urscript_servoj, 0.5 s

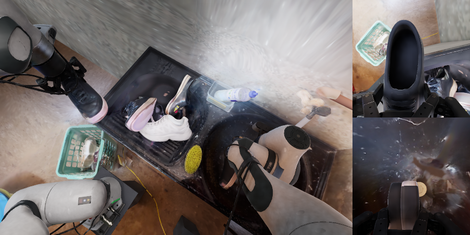R joints 10 7 -5 -139 0 147 4, 494 -213 805, 2 -1 -100, 0 -100 1, 45. L joints 39 -30 1 -140 0 110 -37, 301 501 1031, 0 -1 -100, 97 -25 0, 77. Camera 229 6 1572, 30 18 -94, 54 -84 1
servoj([0.1673, 0.1204, -0.0877, -2.4262, -0.0055, 2.5629, 0.0705]) # right
rq_move(126) # right
servoj([0.6759, -0.5153, 0.0227, -2.4406, 0.0055, 1.9200, -0.6428]) # left
rq_move(35) # left

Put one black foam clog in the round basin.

servoj([0.1288, 0.4125, -0.0740, -2.2547, 0.0585, 2.6641, 0.0018]) # right
rq_move(240) # right
rq_move(149) # left
